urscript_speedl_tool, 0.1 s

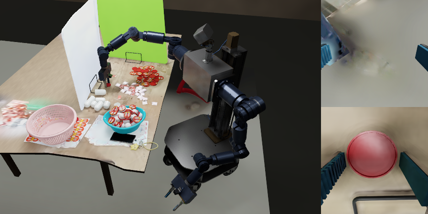R -438 1253 1733, 0 100 0, -20 0 -98, 57. L 62 1464 807, -63 69 -36, -49 1 87, 92. Base. Head -52 41. Camera 1266, 0 66 76, 100 0 0

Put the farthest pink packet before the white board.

speedl(in_tool([0.001, -0.004, -0.014, 0.00, 0.00, 0.00]), a=5) # right
rq_move(102) # right
speedl(in_tool([0.000, 0.000, 0.000, 0.00, 0.00, 0.00]), a=5) # left
rq_move(1) # left
set_base([0.000, 0.000, 0.00])
set_head([0.00, 0.00])
